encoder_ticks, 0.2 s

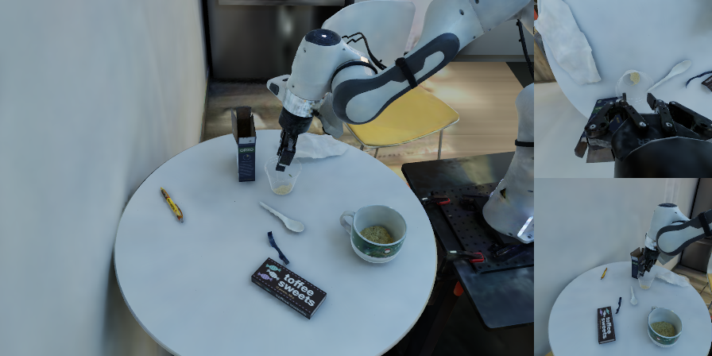R joints -2 11 -8 -115 2 140 3, 636 -107 99, 21 -5 -98, 25 97 0, 51. Camera 847 787 922, -14 -71 -69, -98 18 1
2024,2172,1962,736,2070,3637,2077,51

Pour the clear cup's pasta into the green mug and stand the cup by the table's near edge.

2026,2169,1961,733,2065,3633,2081,51
